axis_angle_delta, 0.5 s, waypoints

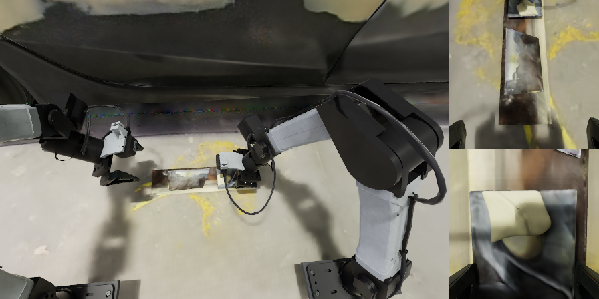R 303 -88 20, -4 39 -92, 100 1 -4, 72. L 308 191 150, -1 -69 -73, -100 -1 2, 89. Camera 57 2 670, 47 -8 -88, -8 -100 5

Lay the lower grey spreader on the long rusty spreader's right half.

right position: 0.4 0.3 -0.3; rotation: 0.07 -0.89 -0.46 1.2; gripper: 9.2
left position: 0.0 0.0 0.0; gripper: 9.0
